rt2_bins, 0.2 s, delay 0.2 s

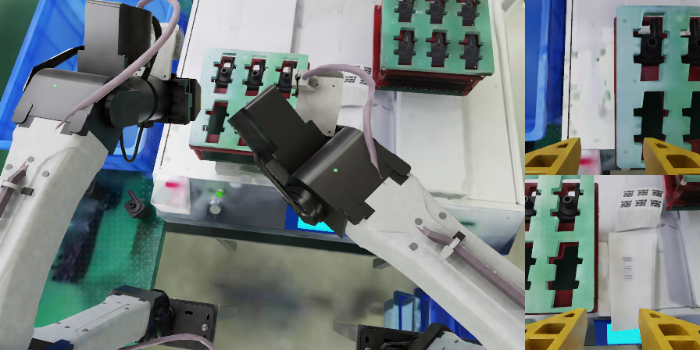R 296 -12 382, 65 -5 -75, -2 -100 5, 33. L 341 210 383, 55 -1 -83, 0 -100 2, 39. Camera 54 6 880, 32 9 -94, 13 -99 -6

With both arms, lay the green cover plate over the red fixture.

0 126 127 125 126 130 128 167 126 130 125 129 132 127 149
